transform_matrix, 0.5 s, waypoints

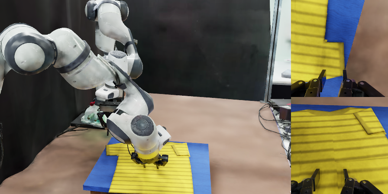R 415 -66 115, -6 64 -76, 99 10 0, 47. L 211 53 179, -9 -3 -100, -94 -33 10, 34. Camera 668 -1144 765, -24 92 -31, 97 25 0
right matrix: -0.077 0.995 -0.065 0.415 0.759 0.101 0.643 -0.066 0.646 0.001 -0.763 0.115; gripper: 0.047
left matrix: 0.336 -0.937 -0.091 0.211 -0.942 -0.335 -0.033 0.053 0.001 0.097 -0.995 0.179; gripper: 0.034

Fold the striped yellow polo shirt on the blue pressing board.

right matrix: -0.077 0.995 -0.066 0.415 0.759 0.101 0.643 -0.066 0.647 -0.001 -0.763 0.115
left matrix: 0.404 -0.911 -0.081 0.196 -0.915 -0.402 -0.034 0.028 -0.001 0.088 -0.996 0.121; gripper: 0.035
